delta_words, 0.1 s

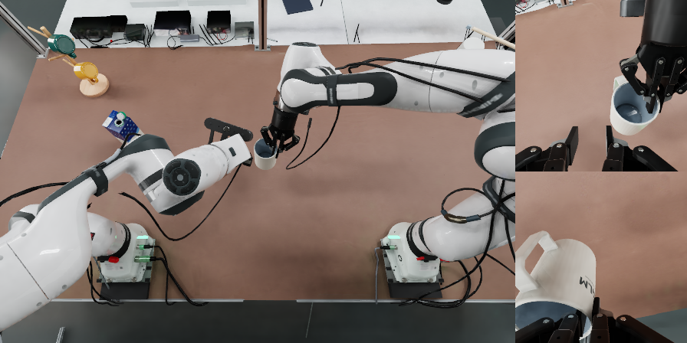R 44 804 375, -18 86 -48, 94 0 -34, 12. L -76 724 351, 21 81 55, 93 1 -36, 34. Camera 1035, -2 93 36, 100 2 0

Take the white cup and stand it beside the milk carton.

R left 17 up 5 away 2 tipaway 1 cw 1 tipright 1 close 11 L right 8 down 3 away 8 tipaway 1
